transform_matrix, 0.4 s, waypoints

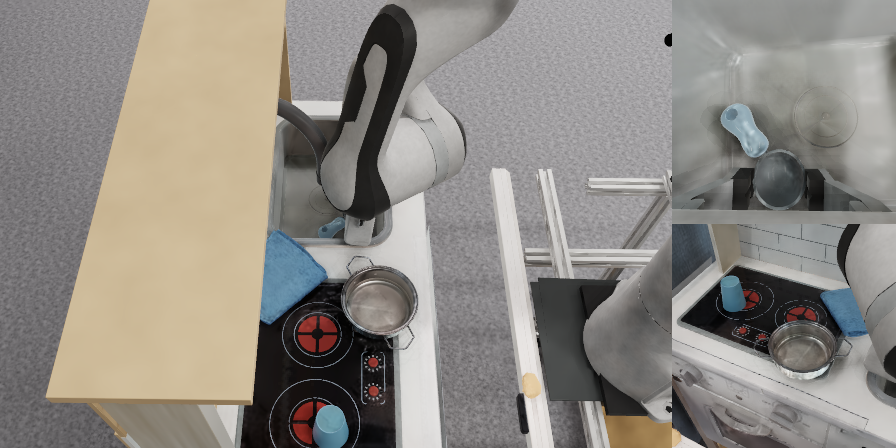R 356 -235 -32, 10 9 -99, -6 -99 -9, 35. Camera 379 326 783, 1 -55 -84, -100 -2 0
matrix: 0.994 -0.057 0.096 0.356 -0.066 -0.994 0.087 -0.235 0.090 -0.093 -0.992 -0.032; gripper: 0.035

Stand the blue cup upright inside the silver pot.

matrix: 0.993 -0.066 0.096 0.355 -0.074 -0.994 0.086 -0.235 0.090 -0.092 -0.992 -0.028; gripper: 0.050
